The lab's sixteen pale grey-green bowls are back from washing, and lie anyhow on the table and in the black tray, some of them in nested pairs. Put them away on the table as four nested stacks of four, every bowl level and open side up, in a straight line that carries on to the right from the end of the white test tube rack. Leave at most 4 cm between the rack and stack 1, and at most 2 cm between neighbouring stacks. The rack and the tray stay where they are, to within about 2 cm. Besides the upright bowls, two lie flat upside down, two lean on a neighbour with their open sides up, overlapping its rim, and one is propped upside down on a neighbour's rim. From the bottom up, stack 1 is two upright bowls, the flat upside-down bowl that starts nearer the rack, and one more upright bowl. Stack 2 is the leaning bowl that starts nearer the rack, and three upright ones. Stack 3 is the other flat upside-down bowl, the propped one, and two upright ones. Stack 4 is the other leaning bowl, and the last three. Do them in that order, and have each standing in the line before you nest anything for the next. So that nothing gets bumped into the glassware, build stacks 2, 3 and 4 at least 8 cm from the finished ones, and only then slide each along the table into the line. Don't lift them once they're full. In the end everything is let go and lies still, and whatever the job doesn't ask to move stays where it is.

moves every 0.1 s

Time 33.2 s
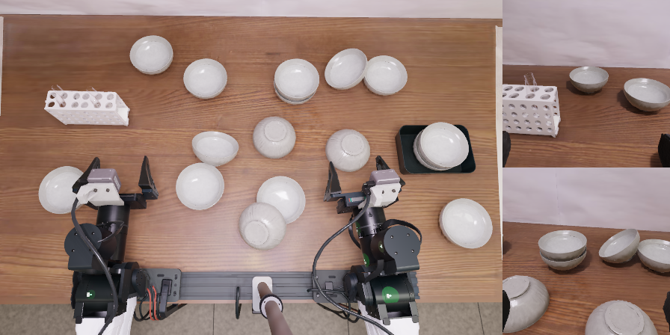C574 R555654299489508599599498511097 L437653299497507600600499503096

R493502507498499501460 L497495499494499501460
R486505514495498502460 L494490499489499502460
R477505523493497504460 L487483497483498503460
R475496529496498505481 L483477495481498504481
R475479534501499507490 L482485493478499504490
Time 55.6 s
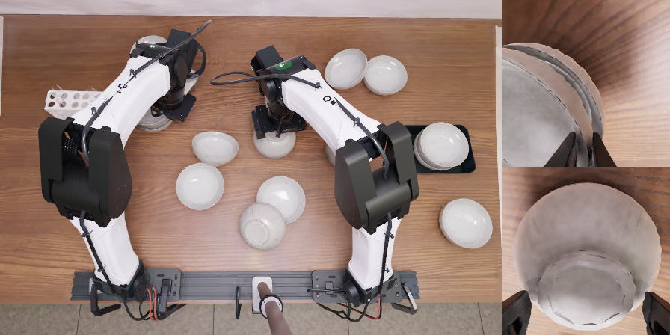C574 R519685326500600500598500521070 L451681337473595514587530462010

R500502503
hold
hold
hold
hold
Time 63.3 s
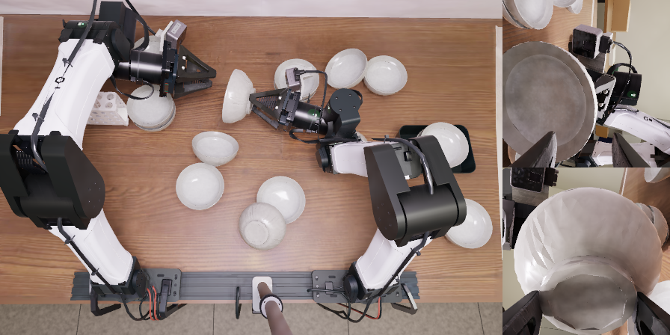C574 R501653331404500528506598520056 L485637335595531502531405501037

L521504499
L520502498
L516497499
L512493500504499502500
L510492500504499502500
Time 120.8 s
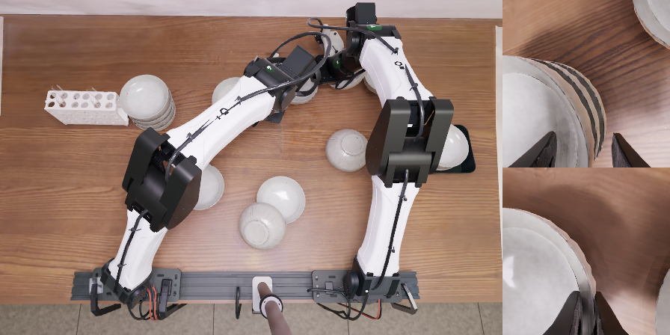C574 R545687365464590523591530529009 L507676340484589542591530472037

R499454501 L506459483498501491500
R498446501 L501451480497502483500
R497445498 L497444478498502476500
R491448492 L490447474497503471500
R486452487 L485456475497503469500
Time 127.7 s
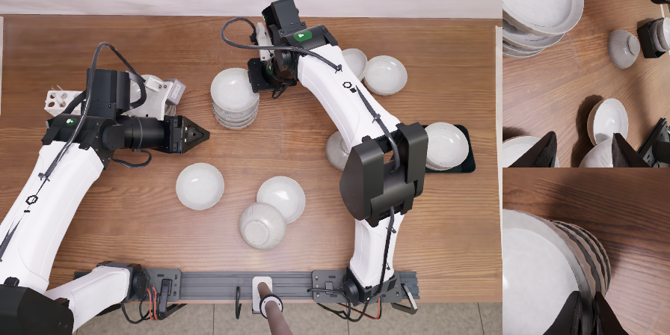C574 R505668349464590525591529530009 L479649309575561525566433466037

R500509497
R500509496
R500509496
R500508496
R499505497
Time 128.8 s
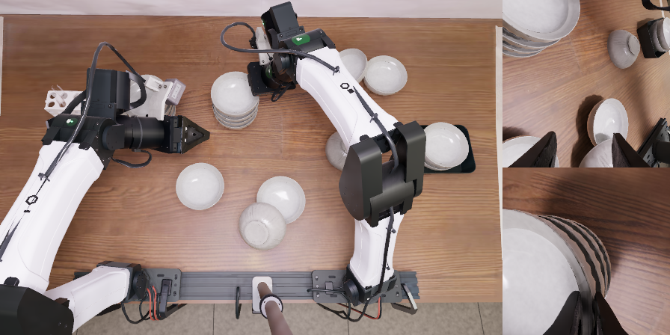C574 R505670348464590524591529529012 L479649309575561525566433466037

R500499500500500500530
R501500500500500500523
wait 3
R505491497
R508483494
R513471491
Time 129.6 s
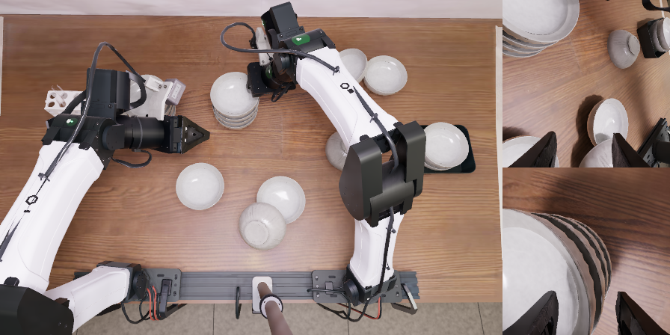C574 R506670347464591522591529529037 L479649309575561525566433466037

R517458489
R515447491505493502500
R514440495508487504500
R511443496510480505500
R509449494511477505500
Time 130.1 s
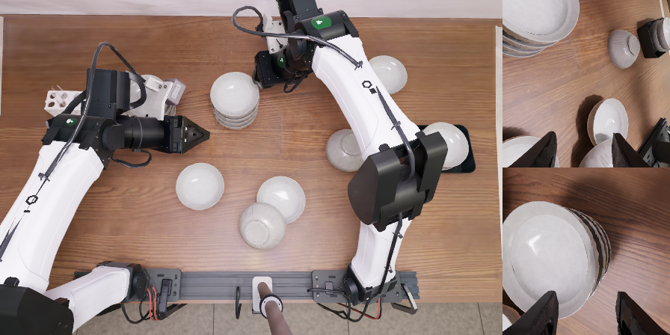C574 R509657347458588523587531539037 L479649309575561525566433466037

R508455491512475506512
R507457490513475506512
R508455492516476507507
R509454494520477508500
R510467495522478508500
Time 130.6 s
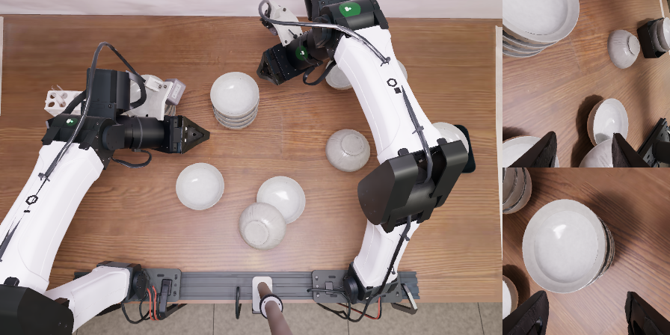C574 R512647346446581522571530564049 L479649309575561525566433466037

R512482496522479508500
R510502499520477507500
R507514504519475507500
R504520506518473507500
R502525506517472507500
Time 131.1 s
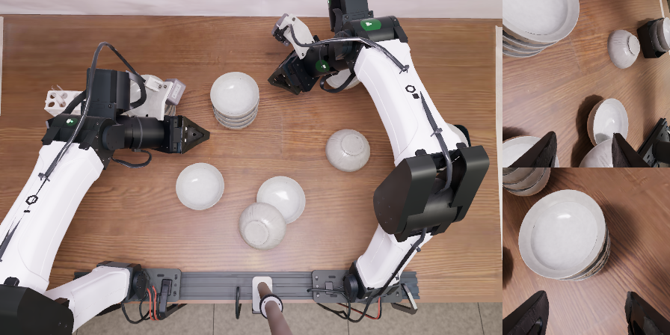C574 R516650345436573521552522582049 L479649309575561525566433466037

R501534505514472508500
R501540502512472508500
R500541500510473509500
R499539498510473510500
R498537498510475512500
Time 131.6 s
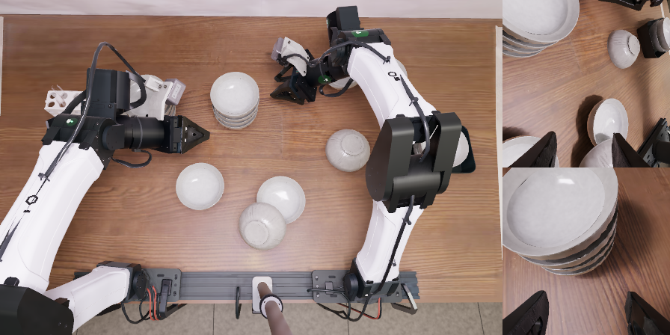C574 R517667347425566508523514596049 L479649309575561525566433466037

R498533498511477513500
R499517497508484511500
R498513497507486511500
R497510497506488511500
R497513498505489511500
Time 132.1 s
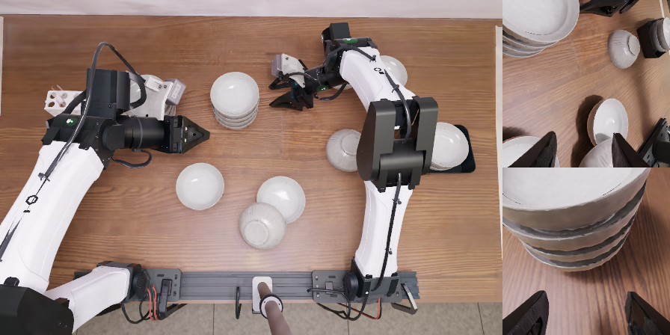C574 R515680348417556497499503600049 L479649309575561525566433466037

R500512495501492509500
R500510495500494508500
R500506496500496508500
R500504497500496507500
R500505497499497507500
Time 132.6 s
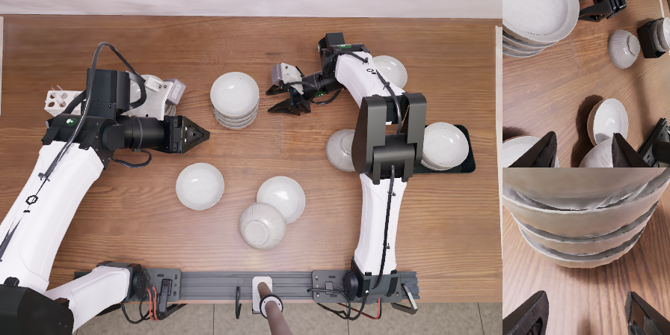C574 R514686348414551493491500600049 L479649309575561525566433466037

R501506498499497506500
R501506497498498506500
R501505497498498506500
R501504497497498505500
R502501497497499505500
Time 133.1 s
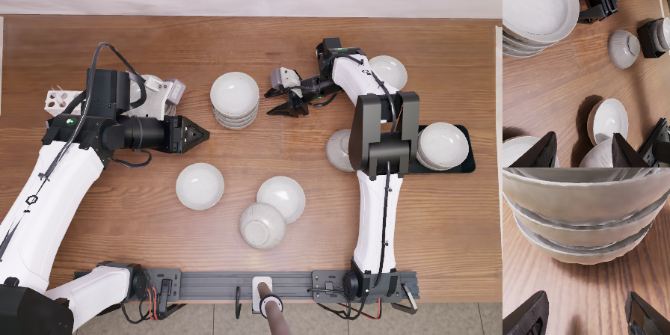C574 R513689348413549491488498599049 L479649309575561525566433466037

R502499497497499504500
R503497496496500503500
R503497496496500503500
R503498496495501503500
R503498496495501503500
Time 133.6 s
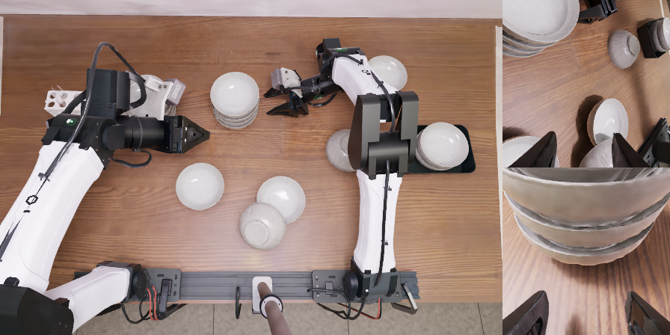C574 R513689348412547490488497599049 L479649309575561525566433466037

R503499497496501502500
R502499498497500501500
hold
hold
hold
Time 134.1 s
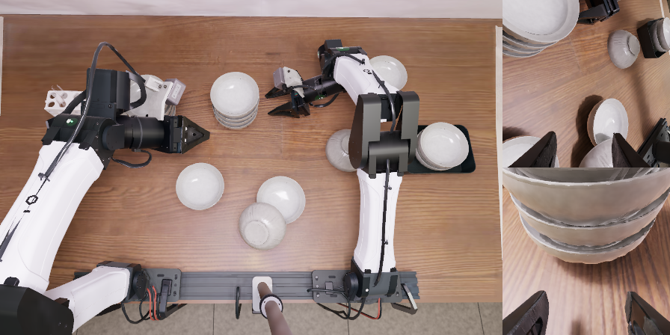C574 R514688347412545489488500599049 L479649309575561525566433466037

hold
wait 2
R495501499
R490501499
R486501499
R481500498
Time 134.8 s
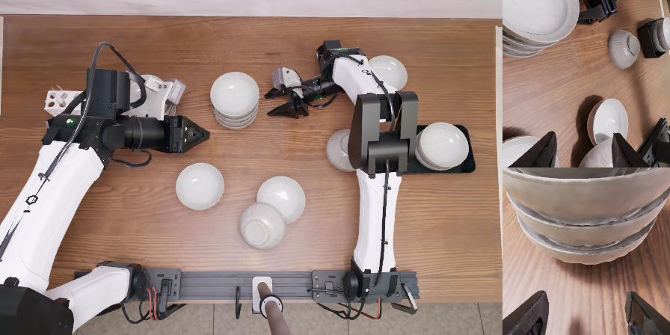C574 R513689347412545489488500599049 L479649309575561525566433466037

R477498497
R476495498
R476492500
R476488502504502501500
R474485504505502501500
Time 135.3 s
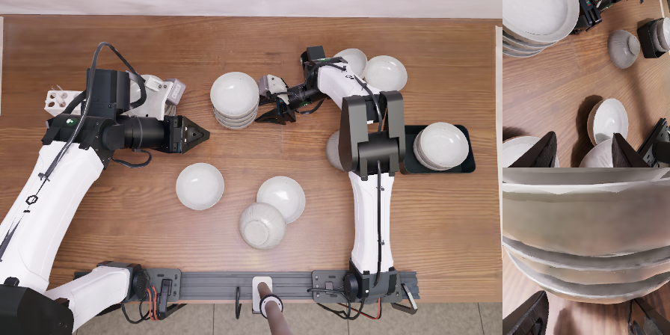C574 R505694344412546487487504599049 L479649309575561525566433466037

R473482505506501501500
R470481505506501501500
R469481503506501501500
R470481502505501501500
R472482503506501501500
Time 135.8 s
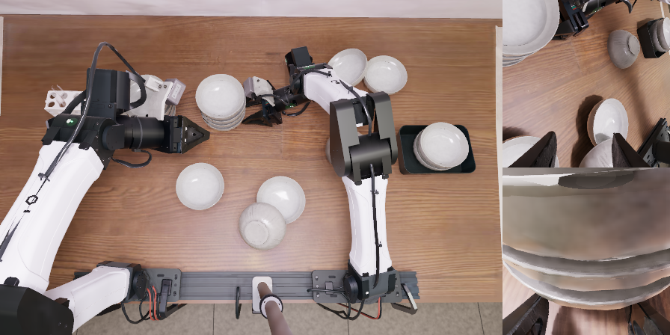C574 R496694343412545487488505599049 L479649309575561525566433466037

R474482504506501501500
R476482504506501501500
R482481505506501500500
R483482505506501500500
R484482505506501500500
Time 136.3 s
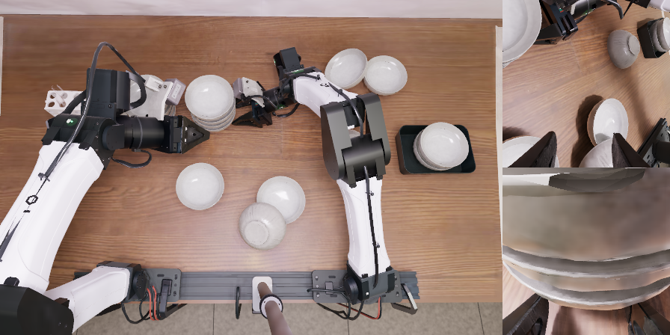C574 R490694343412545487488505599049 L479649309575561525566433466037

R485482505506501500500
R485483504507501500500
R485483504507501500500
R486483504507501500500
R486482504507501500500
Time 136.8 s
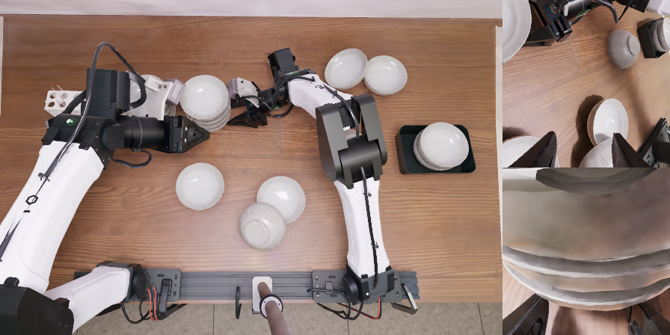C574 R486694342411544487488505599049 L479649309575561525566433466037

R485483504507501500500
R488483504506501500500
R490482505506501500500
R492483505506501500500
R493483505507501500500
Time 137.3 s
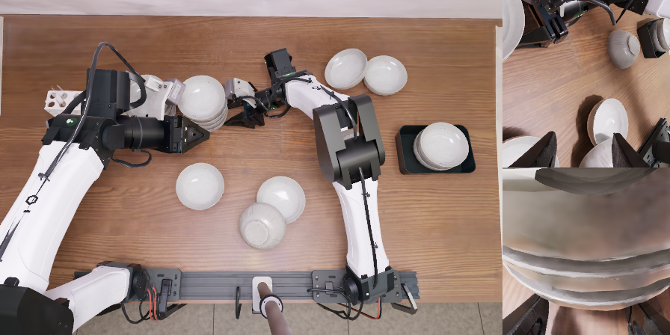C574 R485694342411544487488506599049 L479648309575561525566433466037

R493482505507501500500
R493483505507501500500
R494483505507500500500
R495485505506500501500
R498489504504500501500
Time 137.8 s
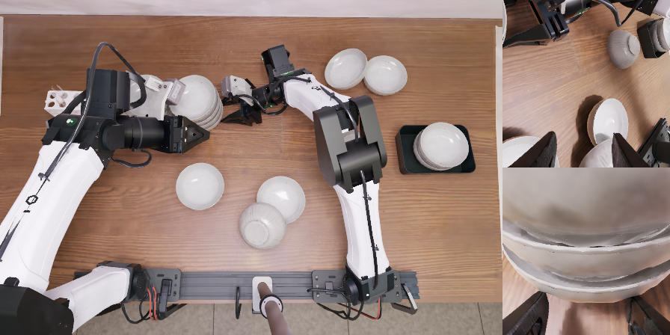C574 R483691343412546489488501599049 L479648309575561525566433466037

R500496502
hold
hold
hold
R510495501
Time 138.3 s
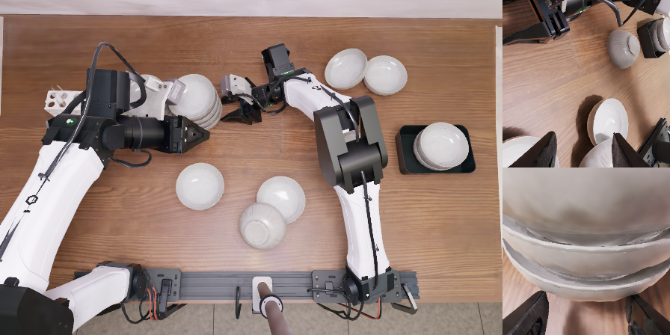C574 R483690344412546490489499599049 L479648309575561525566433466037

R519490502
R532486500496506495500
R541482497494511491500
R547483493491515487500
R548491491489518483500
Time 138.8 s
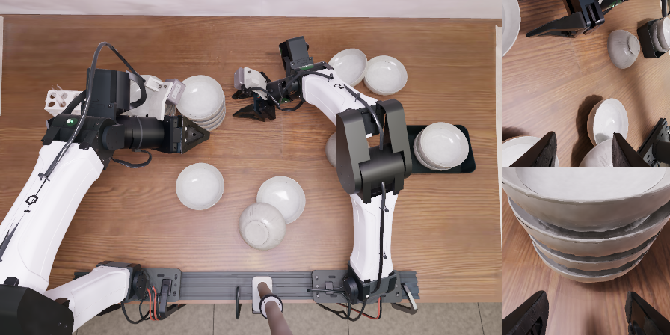C574 R492682343413549496496501600049 L479648309575561525566433466037

R549502489486519481500
R550509487484520479500
R552511487483521479522
R553510486483521479522
R554509484484522479512
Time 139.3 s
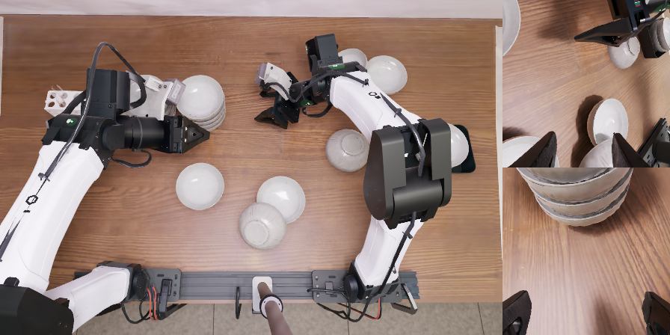C574 R508676339424564508519510598070 L479648309575561525566433466037

R554509483484521479500
R554510481483521479500
R555510481483521479500
R556512479482522479500
R556512477482522479500
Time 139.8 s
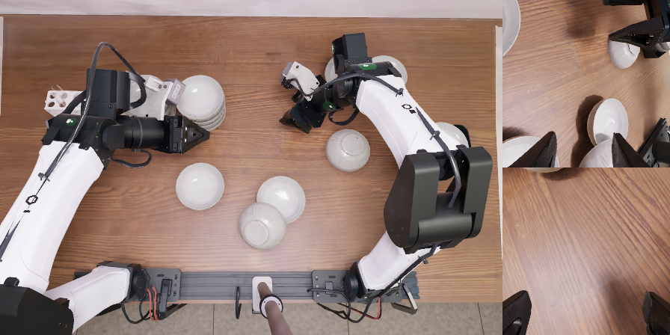C574 R527671334443581517547515587071 L479648309575561525566433466037

R556511476482521479500
R556511475482521479500
R556512474482521479500
R557512474482521479500
R557513473483521479500
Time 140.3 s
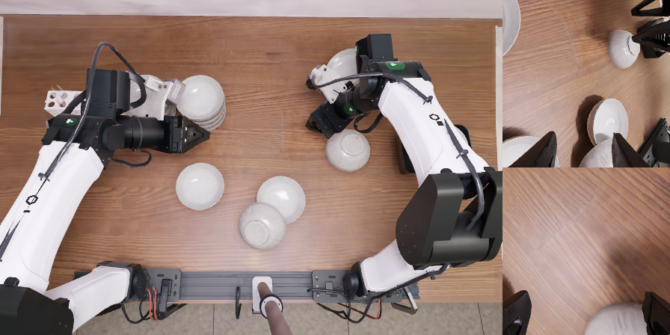C574 R544670328465592517569514571071 L479648309575561525566433466037

R557513473483521479500
R543512478486515484500
R539514478486514485500
R536515479487513486500
R536515479487512486500
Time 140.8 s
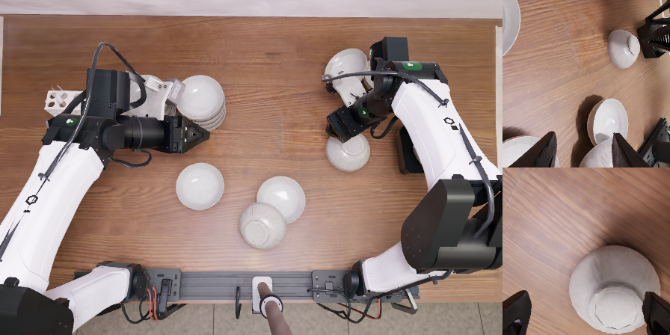C574 R556671324481597513582508557071 L479648309575561525566433466037

R531514481489510488500
R526516483489509489500
R522518484490508490500
R520519486490507491500
R519519486490507492500
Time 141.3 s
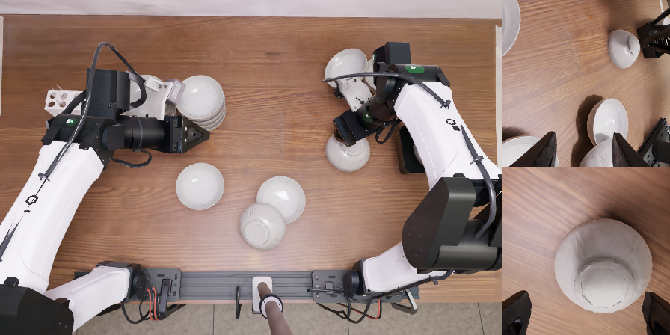C574 R562673321491599509588504548071 L479648309575561525566433466037

R518519488491506492500
R518520488491506492500
R517521489490506492500
R517520490491506493500
R515519491491504494500
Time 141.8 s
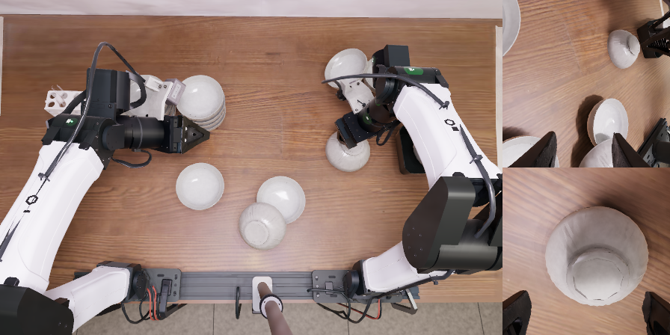C574 R564674319495600507590501543071 L479648309575561525566433466037

R513518491491503495500
R512518491491502495500
R511518491491502496500
R511517491492502496500
R511517491492502496500
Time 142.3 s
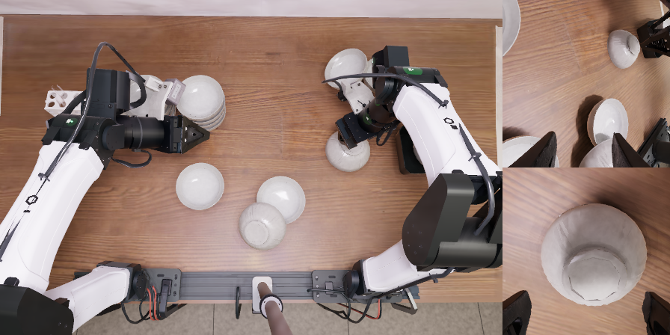C574 R565676319497600505591500542071 L479648309575561525566433466037

R509514492493501497500
R506509494495501498500
R503504495497500499500
R500501496
R500500497
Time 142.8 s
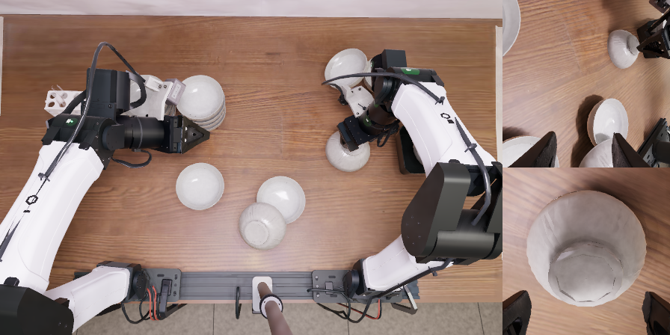C574 R567679318500600501591500541071 L479648309575561525566433466037

R499500498
hold
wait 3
R500505500
R500510500
R500512500
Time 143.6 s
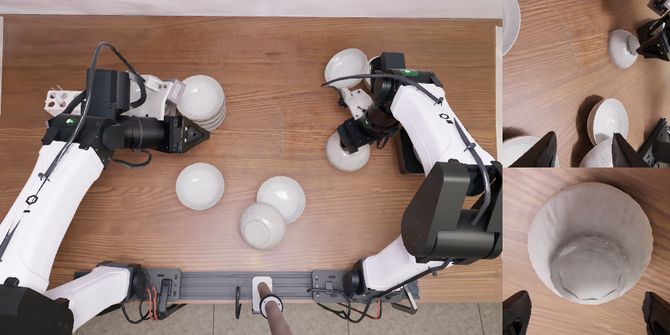C574 R567680316500600499591501541071 L479648309575561525566433466037

R500512502
R500510505
R501510506503500500500
R501508506
R501508506
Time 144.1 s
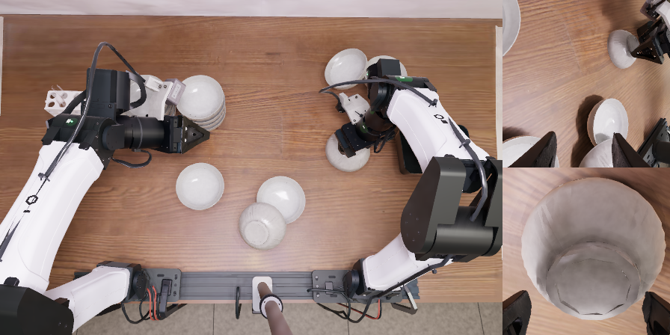C574 R567684315500600498591501541071 L479648309575561525566433466037

R500507506
R500506506
R500504505
R500502505
R500501505
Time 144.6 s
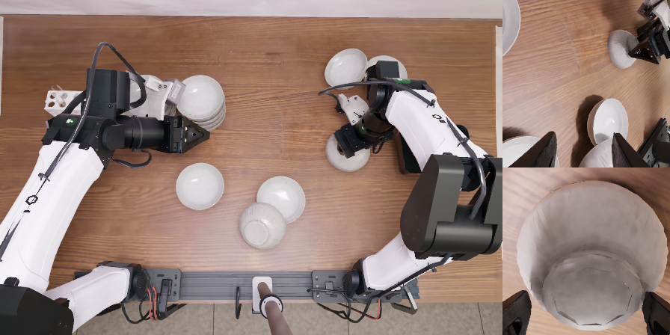C574 R567686316500600499591501541071 L479648309575561525566433466037

R500501505
R500501504
R500501503
R500500502
hold
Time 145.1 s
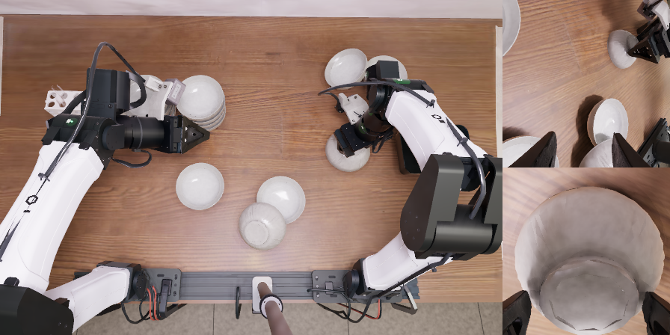C574 R567686317500600500591500541071 L479648309575561525566433466037

hold
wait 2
R500500500500500500491
R500500500500500500491
R500500500500500500495
hold
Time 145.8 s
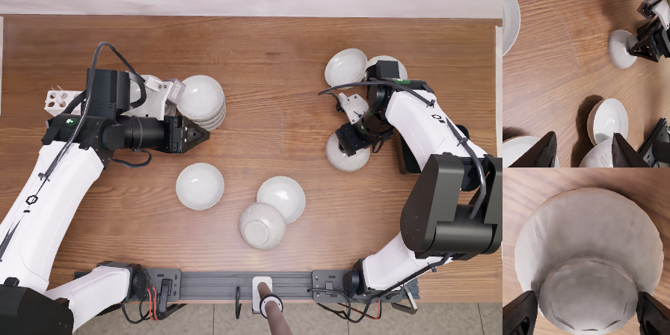C574 R567686317500600500591500541063 L479648309575561525566433466037

hold
hold
R500500500500500500491
R500500500500500500491
R500500500500500500494
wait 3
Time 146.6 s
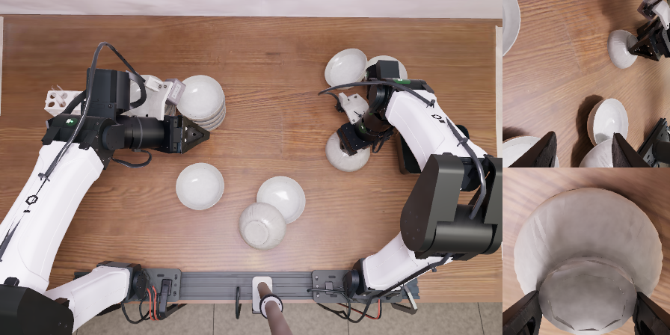C574 R568686317500600500591500541057 L479648309575561525566433466037

R500500500500500500460
hold
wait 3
R500492500
R500484500
R495472499501500505490
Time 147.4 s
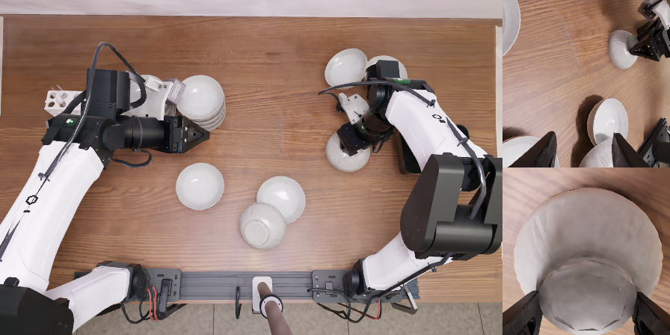C574 R568685316500600499591500540056 L479648309575561525566433466037

R491460498502501511490
R480456497504502518490
R470455493506502524490
R460457491506502528490
R455461490506502530490
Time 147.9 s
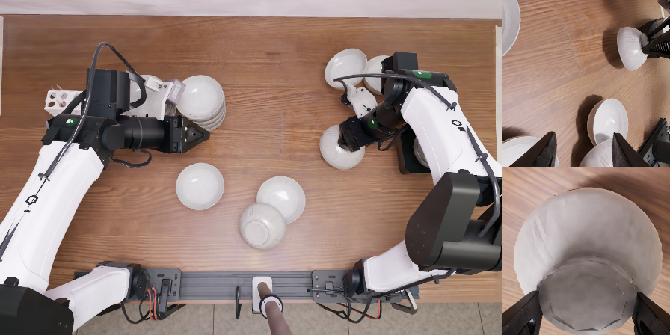C574 R561675315479598503591518537056 L479648309575561525566433466037

R453465489505503531490
R451467487505503531490
R451468486505504532490
R450467488505504532490
R450466491507504533490
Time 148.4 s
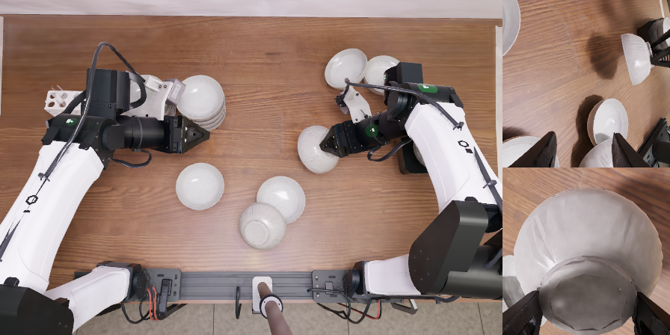C574 R547668310449586507582546534056 L479648309575561525566433466037

R450465494508504533490
R448464494508503533490
R447463495508503534490
R448462495509503534490
R449461495509503535490
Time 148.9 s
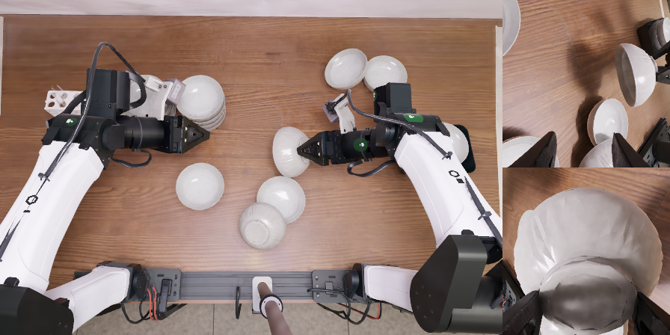C574 R530663305425565514566569530056 L479648309575561525566433466037

R451458497510503534490 L501491499497500496500
R453456499510503534490 L501483498493500493500
R457456500511502532490 L503470496488501488500
R461456501511501530490 L503464494483501484500
R465455502512500527490 L504462489479501482500
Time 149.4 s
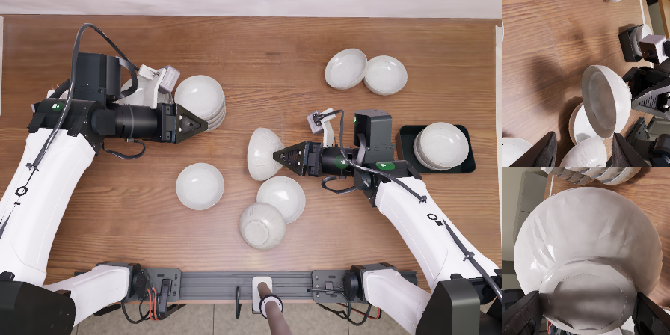C574 R515659301411539522544586527056 L479639311581555521559425470037

R469454503512500525490 L505464485477502482500
R477457504513499520490 L504474484481502486500
R481457502513499518490 L505477484482502487500
R483459501513499516490 L505479485483501487500
R483465498512498514490 L505478488484501488500
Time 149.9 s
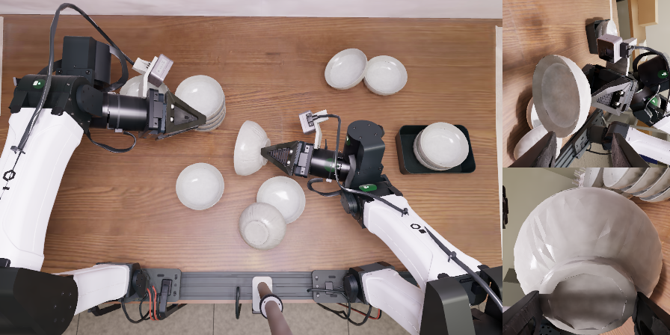C574 R508653301406520526528592529056 L481629308589545511546413483037

R485469498511498512490 L503480490486501489500
R487472500511499511490 L505490491487501490500
R488473500511500510490 L506498492488500491500
R489474499510501509490 L507503493488500491500
R490474499510501509490 L508507493488500492500
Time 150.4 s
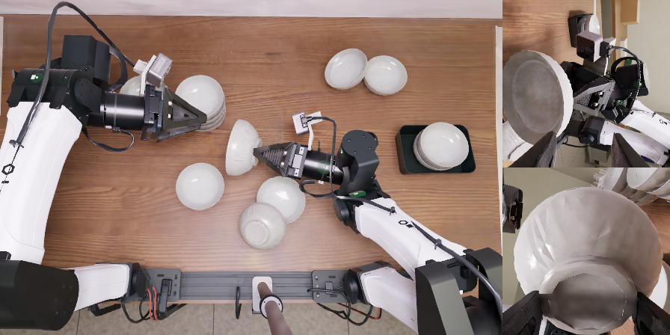C574 R504651300404511526519593530056 L482626306592538506538408493037

R490475500511502509490 L508507495489500492500
R490476500510502509490 L509507495490501492500
R493477500510501508490 L508504496492501493500
R496477500510501506490 L506503497494501495500
R498478500510501505490 L504502497495501496500
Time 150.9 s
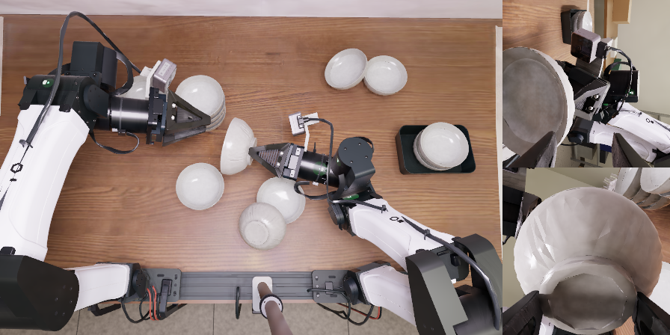C574 R501649300404506527515594531056 L484627306594533504534406498037

R498481500509501504490 L503503497495501497500
R498482499509500504490 L503503496495501497500
R498482499509500504490 L503503497495501497500
R498484499508500503490 L502503497496501498500
R498488499506500502490 L501502498497500499500
